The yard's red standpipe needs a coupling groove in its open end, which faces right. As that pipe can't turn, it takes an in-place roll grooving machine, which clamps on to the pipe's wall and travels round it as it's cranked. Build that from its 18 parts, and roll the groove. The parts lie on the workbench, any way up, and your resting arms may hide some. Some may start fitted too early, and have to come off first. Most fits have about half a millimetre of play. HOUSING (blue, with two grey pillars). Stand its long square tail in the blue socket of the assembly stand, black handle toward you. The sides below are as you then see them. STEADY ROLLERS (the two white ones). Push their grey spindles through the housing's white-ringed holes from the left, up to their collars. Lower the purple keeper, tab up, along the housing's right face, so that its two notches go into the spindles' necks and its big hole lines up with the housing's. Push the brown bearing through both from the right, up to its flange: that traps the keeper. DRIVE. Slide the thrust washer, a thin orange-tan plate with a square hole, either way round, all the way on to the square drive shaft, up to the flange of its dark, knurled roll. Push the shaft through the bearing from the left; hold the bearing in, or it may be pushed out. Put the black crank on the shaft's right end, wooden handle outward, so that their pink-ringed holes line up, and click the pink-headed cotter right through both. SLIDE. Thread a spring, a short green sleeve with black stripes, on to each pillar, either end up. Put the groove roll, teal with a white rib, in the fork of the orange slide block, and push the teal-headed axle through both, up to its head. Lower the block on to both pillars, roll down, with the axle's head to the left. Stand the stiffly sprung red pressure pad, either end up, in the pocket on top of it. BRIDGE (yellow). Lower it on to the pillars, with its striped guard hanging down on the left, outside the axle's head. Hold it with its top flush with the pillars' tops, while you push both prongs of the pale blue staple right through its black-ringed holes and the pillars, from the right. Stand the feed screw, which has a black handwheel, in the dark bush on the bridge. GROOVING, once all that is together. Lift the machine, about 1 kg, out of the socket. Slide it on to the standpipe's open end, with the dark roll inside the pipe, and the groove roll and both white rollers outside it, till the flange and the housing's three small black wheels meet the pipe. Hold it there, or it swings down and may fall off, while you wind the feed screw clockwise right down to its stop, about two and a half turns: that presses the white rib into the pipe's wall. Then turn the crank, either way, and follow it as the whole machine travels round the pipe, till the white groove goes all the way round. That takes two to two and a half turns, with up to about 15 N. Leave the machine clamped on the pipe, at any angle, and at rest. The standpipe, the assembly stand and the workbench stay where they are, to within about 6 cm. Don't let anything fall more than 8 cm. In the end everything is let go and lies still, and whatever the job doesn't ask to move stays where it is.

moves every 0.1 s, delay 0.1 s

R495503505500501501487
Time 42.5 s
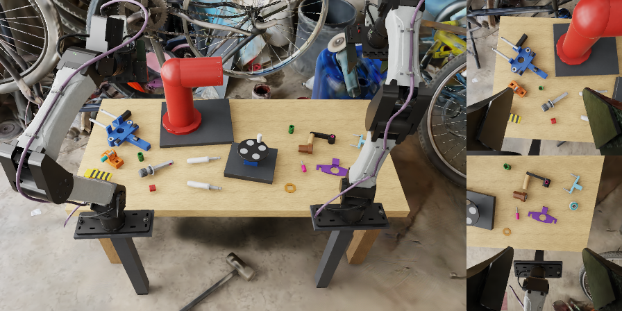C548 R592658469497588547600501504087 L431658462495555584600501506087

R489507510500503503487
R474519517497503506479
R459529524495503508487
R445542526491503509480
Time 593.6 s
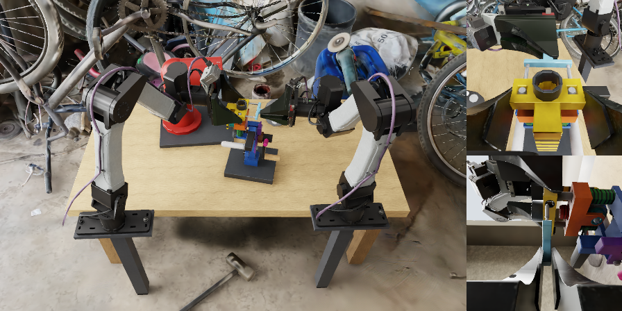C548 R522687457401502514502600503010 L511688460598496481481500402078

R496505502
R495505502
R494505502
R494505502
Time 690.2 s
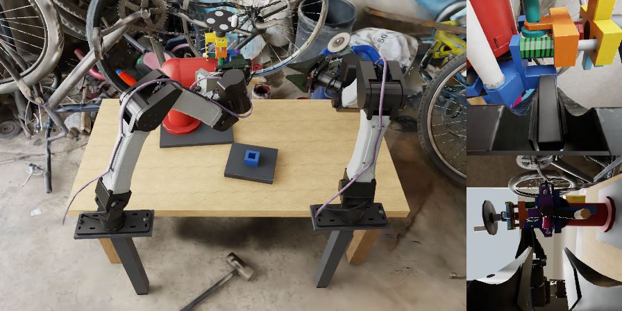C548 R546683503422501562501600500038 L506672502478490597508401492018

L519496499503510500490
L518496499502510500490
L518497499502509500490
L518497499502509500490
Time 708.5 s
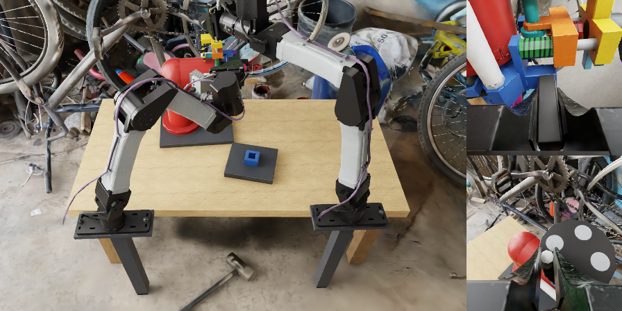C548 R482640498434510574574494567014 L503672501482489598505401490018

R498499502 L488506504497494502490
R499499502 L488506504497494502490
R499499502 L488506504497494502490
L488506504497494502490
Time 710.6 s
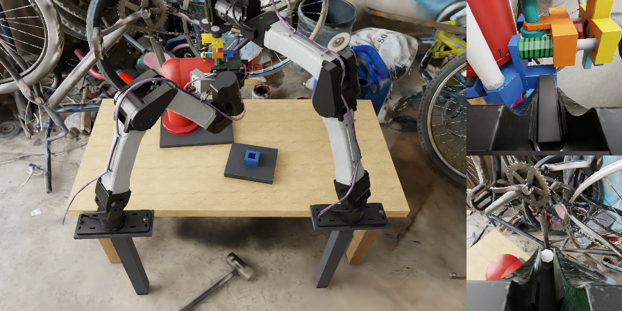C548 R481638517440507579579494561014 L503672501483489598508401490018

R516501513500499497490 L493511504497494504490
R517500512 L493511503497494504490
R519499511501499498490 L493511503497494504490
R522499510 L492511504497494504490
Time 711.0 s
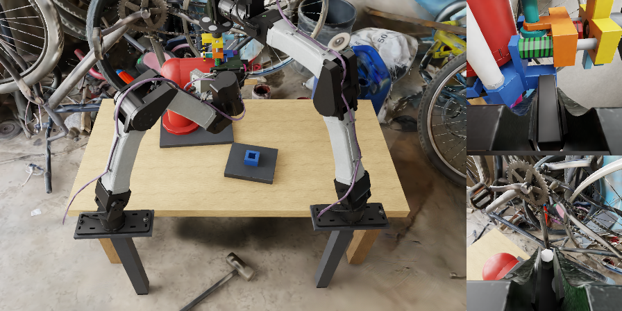C548 R482639518438508578578495563014 L503672501483489598508401490018

R525498509501499498490 L492511504497494504490
R529499506 L493511503497494504490
R532499502501500498490 L493511503497494503490
R532500498500500498490 L492511504497494503490
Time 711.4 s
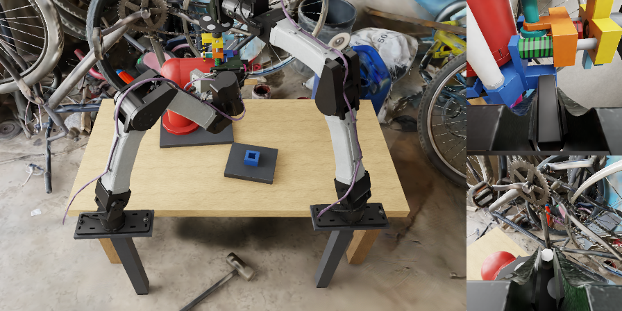C548 R486639519436507576576495565014 L503672501483489598508401490018

R529501494 L492511504497494503490
R518502492499498497490 L493511503497494503490
R510503491499497497490 L493511503497494503490
R507503491499497497490 L492511504497494503490
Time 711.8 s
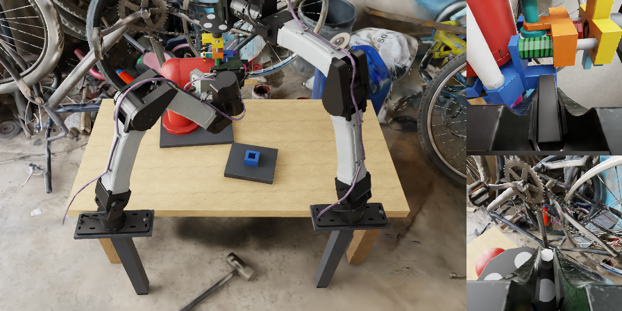C548 R489639519436506576576495565014 L503672501483489598508401490018

R507503491499497497490 L492511504497494503490
R507503492499498497490 L493511503497494503490
R508503492498498496490 L492511503497494503490
R508503492498498496490 L493511504497494503490
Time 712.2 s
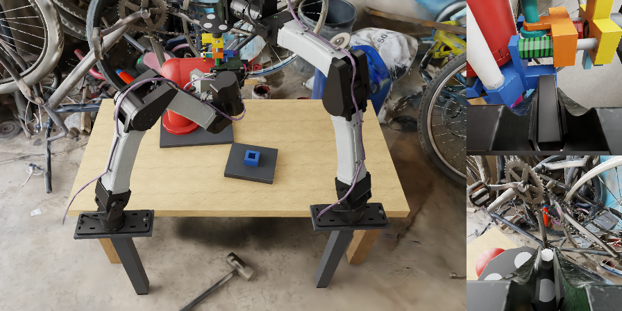C548 R489639519435506576576495565014 L503672501483489598508401490018

R507503492498498496490 L492511504497494503490
R508503492498498496490 L492511504497494503490
R506503493498498497490 L492511504497494503490
R504503494498499497490 L492511504497494503490
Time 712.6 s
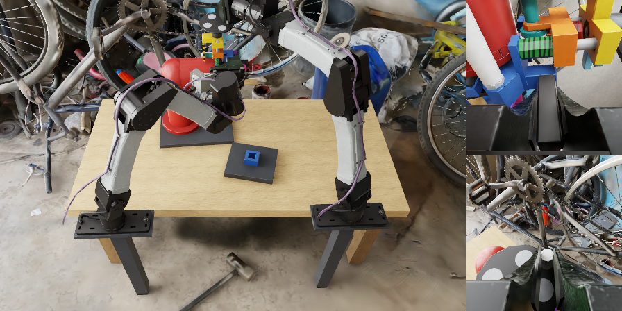C548 R491639518435507576576494565014 L503672501483489598508401490018

R501502495 L493511503497494503490
R499502496 L493511503497494503490
R498502497 L492511504497494503490
R497502498 L492511504497494503490
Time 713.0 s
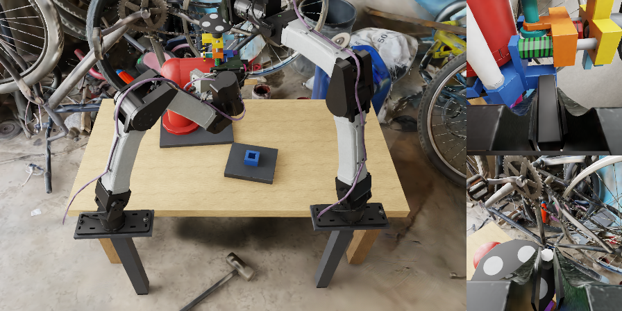C548 R492639518435509576576493565014 L503672501483489598508401490018

R498501499 L493511503497494503490
R498501499 L493511503497494503490
L492511504497494503490
R498501500 L492511504497494503490
L493511503497494503490
L493511503497494503490
L492511504497494503490
R503500499499499502490 L492511504497494503490
R507500497499498503490 L493511503497494503490
R509502487499497503490 L493511503497494503490
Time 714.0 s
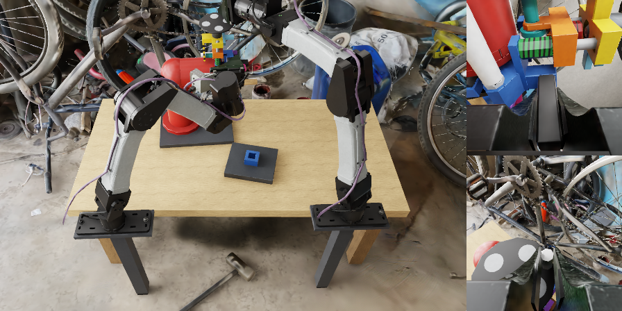C548 R493639517435509575575494566014 L503672501483489598508401490018

R508503476499496502490 L493511503497494503490
R503503471499495502490 L493510503497494503490
R497503470500495502490 L493510503497494503490
R491503470500495502490 L493511504497494503490
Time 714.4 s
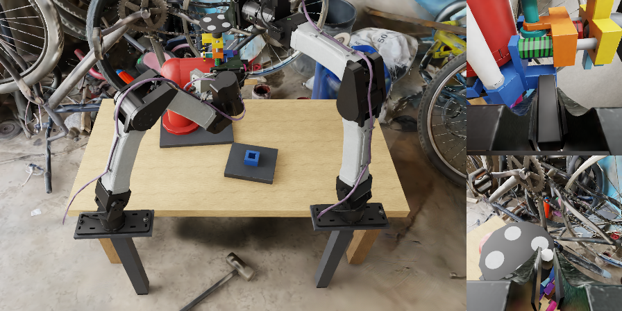C548 R497640509433511573573495568014 L503672501483489598508401490018

R487504470501496502490 L493510503497494503490
R484504473501497502490 L493510503497494503490
R483503476501498502490 L493510503497494503490
R482503481 L493511503497494503490
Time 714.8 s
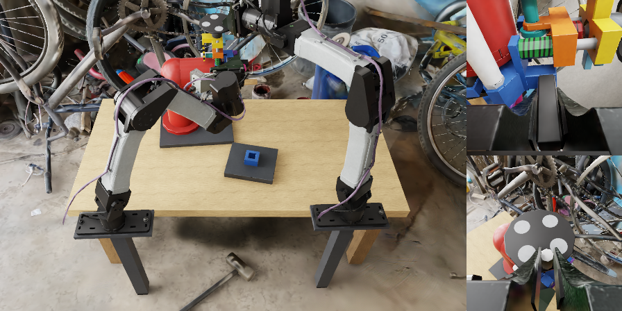C548 R494641501430511571571495571014 L503672501483489598508401490018

R483502484 L493510503497495503490
R485501487501501503490 L493510503497495503490
R486501489501501503490 L493511503497494503490
R484501489501500503490 L493511503497494503490
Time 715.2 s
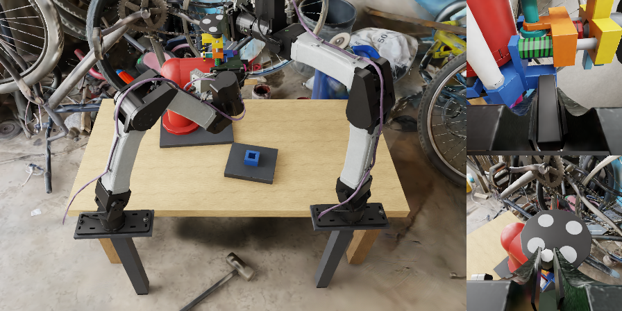C548 R491642499431510572572494569014 L503672501483489598508401490018

R482501489501500503490 L493510503497495503490
R478501490 L493510503497494503490
R475500490501499503490 L492511504497494503490
R470500493501499503490 L492510504497494503490
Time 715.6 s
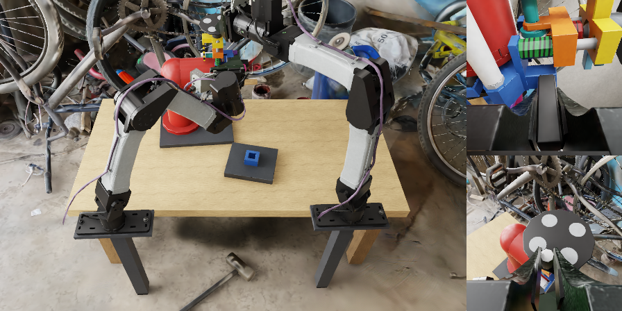C548 R491642499434510574574494567014 L503672501483489598509401490018

R466501497501499503490 L492511504497495503490
R467501500501499503490 L492511504497495503490
R473501503 L493511504497495503490
R483500505500501502490 L493511504497495503490
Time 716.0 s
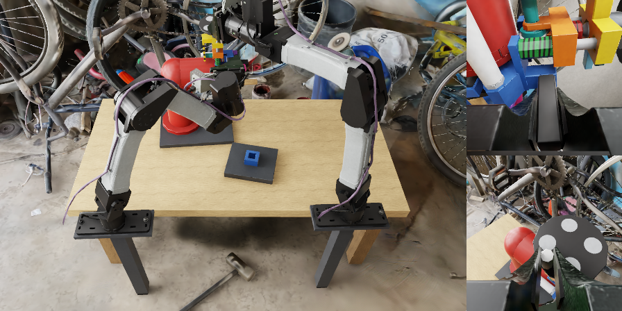C548 R485642498433510574574494567014 L503672501483489598509401490018

R489498505 L493511504497495503490
R491499505 L493511504497495503490
R491499504501501503490 L492511504497495503490
R491499504501502503490 L493511504497495503490
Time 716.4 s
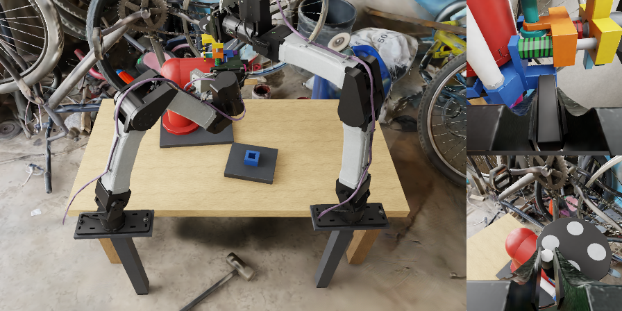C548 R484642498433511574574494567014 L503672501483489598509401490018

R491499504501502503490 L493511504497495503490
R491499504501501503490 L493511504497495503490
R491499504501501503490 L492511504497495503490
R491499504501501503490 L493511504497495503490
R493499503 L493511504497495503490
R495499502 L493511504497495503490
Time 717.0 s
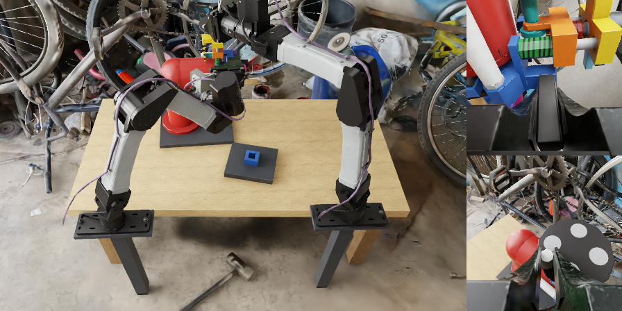C548 R483642499434510574574494567014 L503672501483489598509401490018

R497499501 L492511504497495503490
R498499501 L492511504497494503490
L493511504497495503490
L493511504497495503490
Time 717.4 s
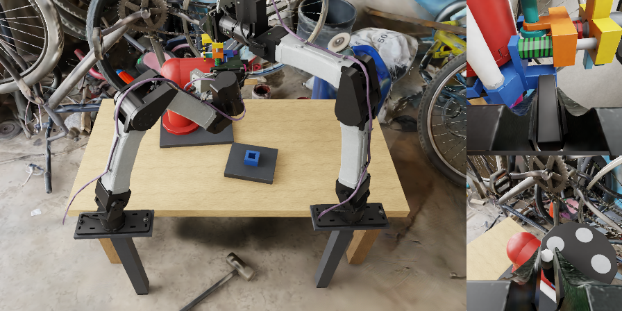C548 R482642499434508575575495566014 L503672501483489598509401490018

L493511504497495503490
L493511504497495503490
L493511504497495503490
R496501501501499499490 L493511504497494503490
R491502503501499498490 L493511503497494504490
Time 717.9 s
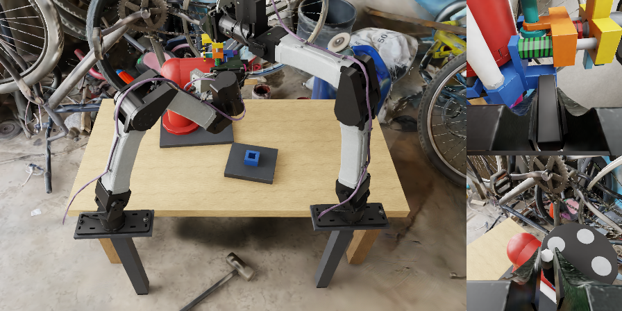C548 R482642499434508575575495566014 L503672501483489598509401490018

R490501513501501498490 L494511503497494504490
R491501523501503498490 L494511503497494504490
R497501528501504497490 L494511503497494504490
R503502530500504496490 L495512503497494505490
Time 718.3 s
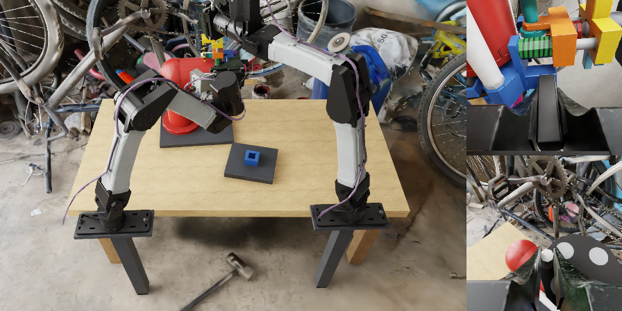C548 R477642505436507576576495565014 L503672501483489598509401490018

R510501531500504496490 L495512503497494505490
R515501532500504496490 L495512503497494504490
R518501529500503497490 L495512503497494504490
R522500529501503497490 L495512503497494504490
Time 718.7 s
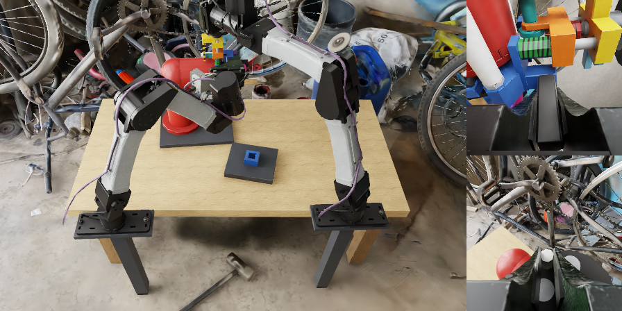C548 R477641512438507578578495563014 L503672501483489598509401490018

R524500526501502497490 L495512503497494504490
R525499524501503497490 L495512503497494504490
R525499521501503496490 L495512503497494504490
R525499519501503496490 L495512503497494504490
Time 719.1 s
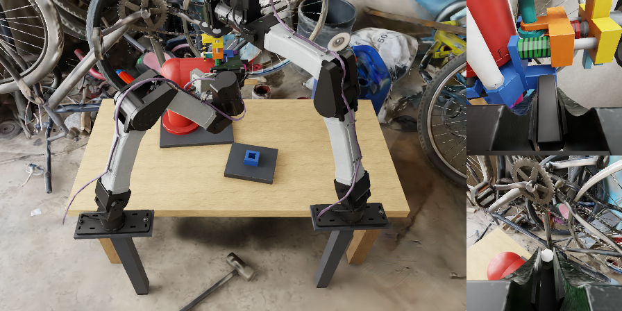C548 R480641516437507578577495563014 L503672501483489598509401490018

R526498518501502497490 L495512503497494504490
R528498517501503497490 L495512503497494504490
R531498515501503497490 L495512503497494504490
R533497514501503497490 L495512503497494504490
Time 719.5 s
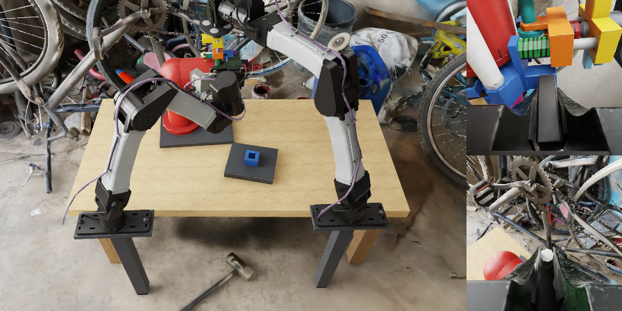C548 R482641518435507576576495565014 L503672501483489598509401490018

R537498510501503497490 L495512503497494504490
R541499506501503497490 L495512503497494504490
R539499502501503497490 L495512503497494504490
R533499497500501496490 L495512503497494504490
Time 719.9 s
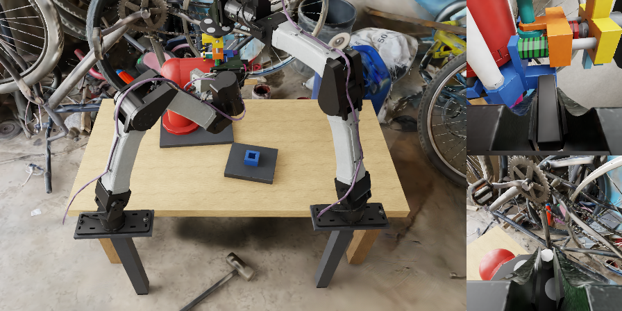C548 R488641519435507576576496565014 L503672501483489598509401490018

R520500494500500497490 L495512503497494504490
R511501493500498497490 L495512503497494504490
R510501494500499497490 L495512503497494504490
R511501494500499496490 L495511503497494504490
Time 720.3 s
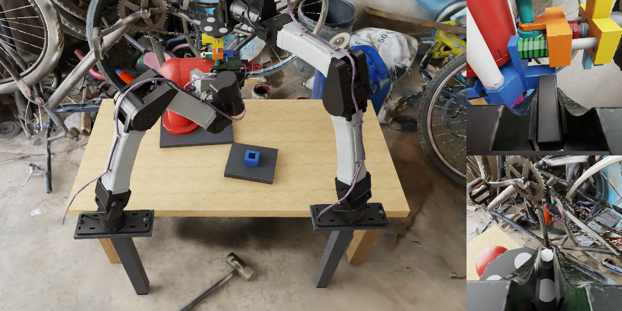C548 R489641519435507576576496565014 L503672501483489598509401490018

R513501496500499496490 L495511503497494504490
R513501496500499496490 L495512503497494504490
R513501496500499496490 L495512503497494504490
R512501495500499496490 L495512503497494504490
R510501494500499496490 L495512503497494504490
R507501495499499497490 L495511503497494504490
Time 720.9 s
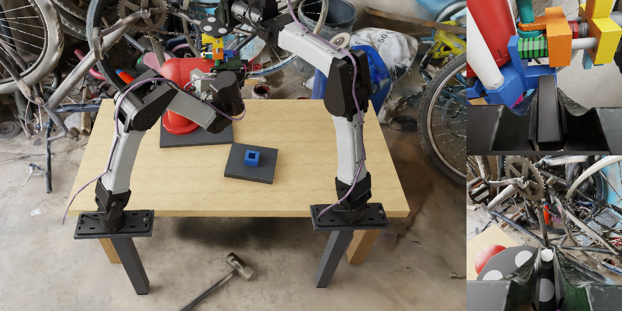C548 R491641519435507576575495565014 L503672501483489598509401490018

R505501497 L495512503497494504490
R503501498 L495512503497494504490
R501501498 L495512503497494504490
L495512503497494504490
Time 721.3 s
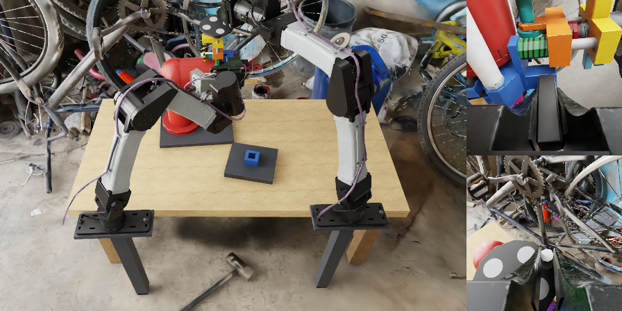C548 R492641518435509575575494566014 L503672501483489598509401490018

L495512503497494504490
L495512503497494504490
L495512503497494504490
L495511503497494504490
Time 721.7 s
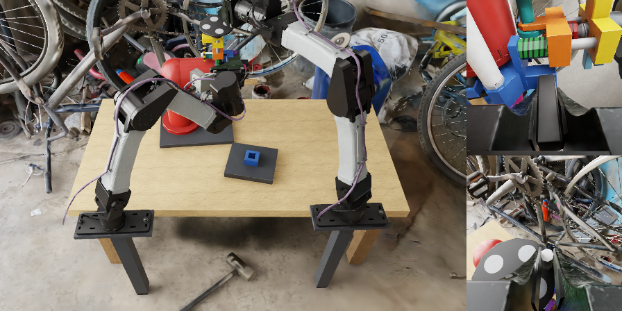C548 R492642518435509575575494566014 L503672501483489598509401490018

L495511503497494504490
R504500500 L495512503497494504490
R509500498500500501490 L495512503497494504490
R510501488499499501490 L495512503497494504490
R508503476499496501490 L495512503497494504490
R502503470499495502490 L495512503497494504490
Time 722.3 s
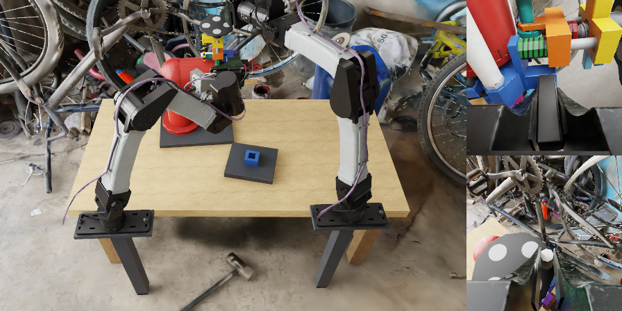C548 R496642515435511575575494566014 L503672501483489598509401490018

R495503468500493503490 L495512503497494504490
R488503469500494503490 L495511503497494504490
R484502470501494504490 L495512503497494504490
R479503471500494504490 L495512503497494504490
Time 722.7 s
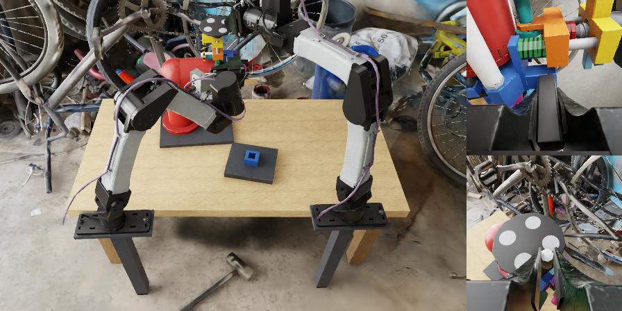C548 R497643505431512572572495570014 L503672501483489598509401490018

R478502473500495504490 L495512503497494504490
R477502476499494504490 L495511503497494504490
R478502477499494503490 L495511503497494504490
R481501480499495503490 L495512503497494504490
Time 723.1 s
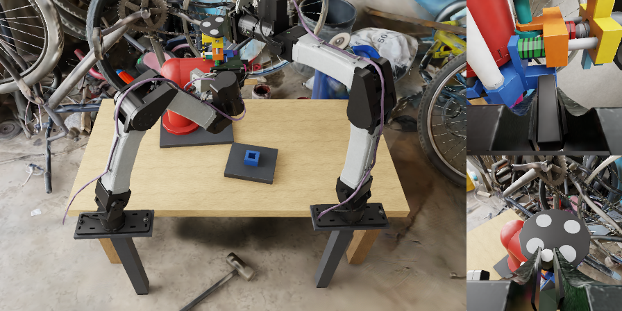C548 R492644499428510569569494573014 L503672501483489598509401490018

R481501480499496503490 L495512503497494504490
R480501480498496503490 L495512503497494504490
R479501480498495503490 L495512503497494504490
R478501479498494503490 L495512503497494504490
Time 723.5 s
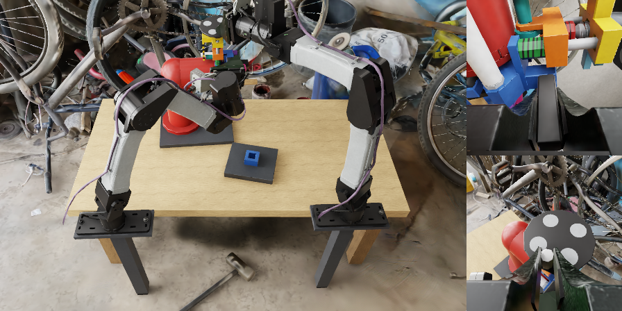C548 R491644499430510570570494571014 L503672501483489598510401490018

R477501479498494504490 L495512504497494503490
R475501479499494504490 L495512504497494503490
R474500479499494504490 L495512504497494503490
R474500484499496504490 L494512504497494503490
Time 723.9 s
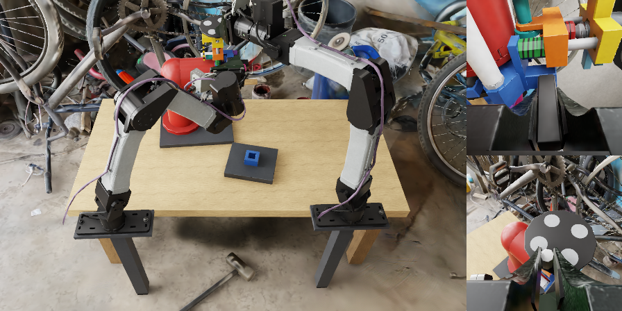C548 R491644498431509572572494569014 L503672501483489598510401490018

R475499487500498503490 L495512504497494503490
R470499490500498504490 L495512504497494503490
R466498492500498504490 L494512504497494503490
R464499497500497503490 L494512504497494503490
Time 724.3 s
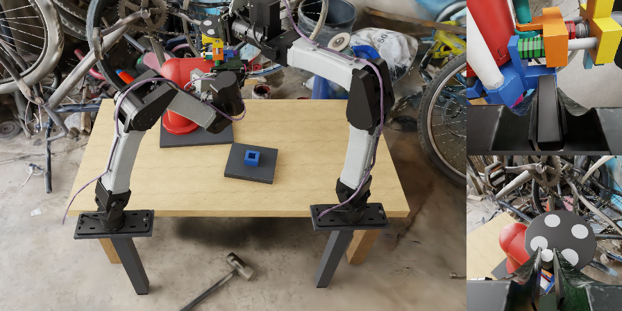C548 R489644498434509574574493567014 L503672501483489598510401490018

R466499502500499503490 L495512504497494503490
R477499504500500503490 L495512504497494503490
R487498506500502503490 L494512504497494503490
R489498505500501503490 L495512504497494503490
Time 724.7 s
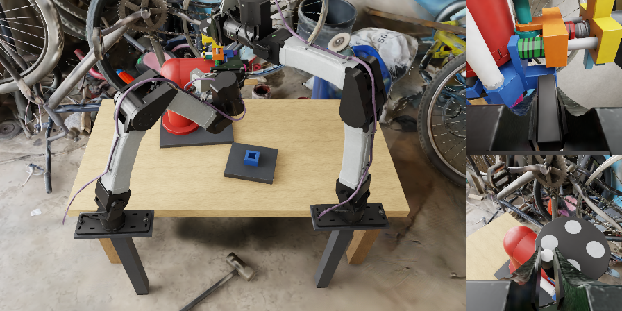C548 R485644498434510574574493567014 L503672501483489598510401490018

R489498505500501503490 L495512504497494503490
R489498504501501504490 L495512504497494503490
R489498504501501504490 L495512504497494503490
R489498504501501504490 L495512504497494503490
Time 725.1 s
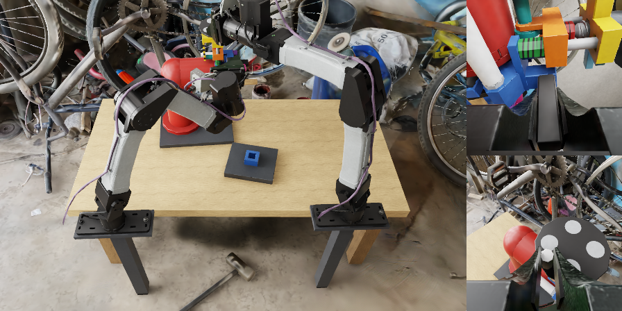C548 R485644498434511574574493567014 L503672501483489598510401490018

R489498504501501504490 L495512504497494503490
R489498504501501504490 L494512504497494503490
R491498504501500504490 L495512504497494503490
R493498503501500503490 L495512504497494503490
R496498502 L495512504497494503490
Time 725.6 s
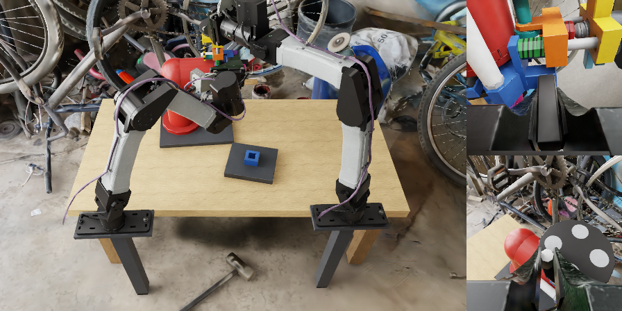C548 R482644499434509575574494566014 L503672501483489598510401490018

R498498501 L495512503497494503490
R499498501 L495512504497494503490
L495512504497494503490
L495512504497494503490
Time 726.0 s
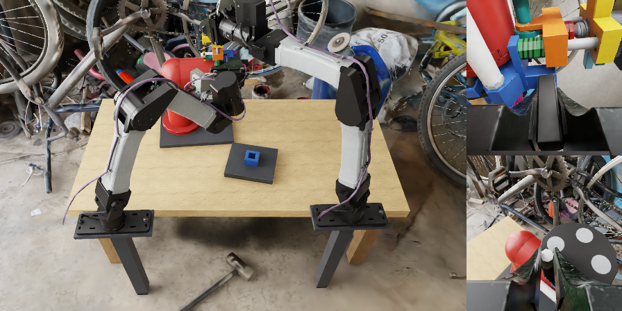C548 R482644499434508575575494566014 L503672501483489598510401490018

L495512504497494503490
L495512503497494503490
R495499501 L495512504497494503490
R488499502499499501490 L495512504497494503490
R489499514500502501490 L495512504497494503490
R493499523501504500490 L495512504497494503490
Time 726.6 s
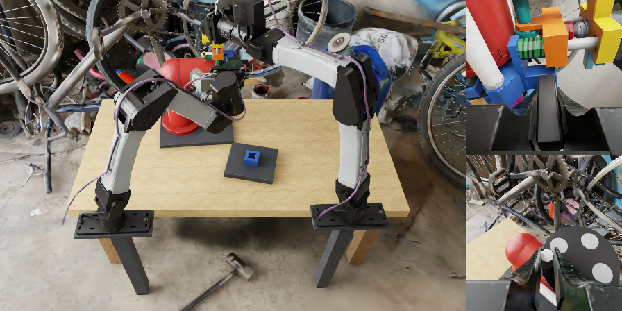C548 R479644502434508575575495566014 L503672501483489598510401490018

R500499529501505498490 L495512504497494503490
R507500534500506497490 L495512504497494503490
R514500535500506497490 L495512504497494503490
R518499535501506497490 L495512504497494503490
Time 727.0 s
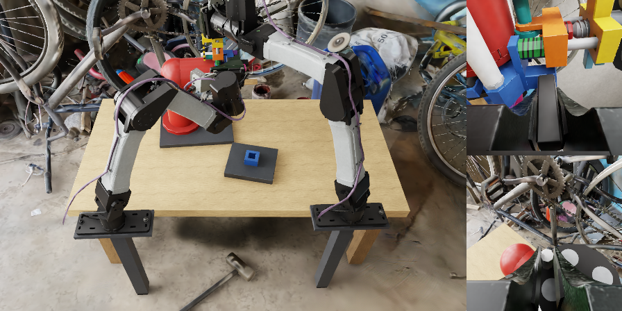C548 R477643510438508578578495563014 L503672501483489598510401490018

R524499533501506497490 L495512504497494503490
R528498534502506497490 L495512503497494503490
R533497534502508497490 L495512504497494503490
R539496536503511497490 L495512504497494503490
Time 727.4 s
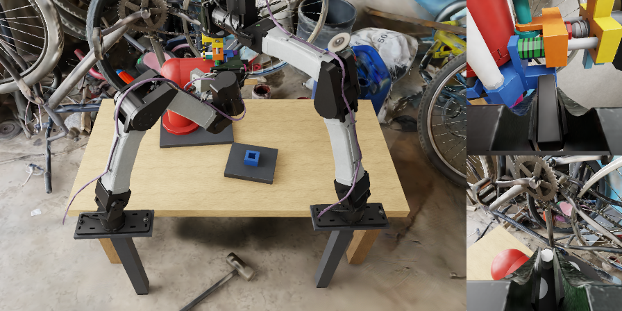C548 R479643515438508578578495563014 L503672501483489598510401490018

R537496532503511497490 L495512503497494503490
R536496530503510497490 L495512504497494503490
R536496529503509496490 L495512504497494503490
R537496529503509496490 L495512504497494503490
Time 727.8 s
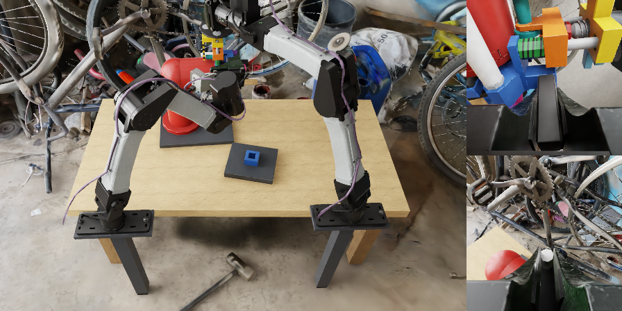C548 R480643517438509578578496563014 L503672501483489598510401490018

R539496529503510496490 L495512504497494503490
R540496528503511497490 L495512504497494503490
R540495527503510497490 L495512503497494503490
R539495526503509497490 L495512503497494503490
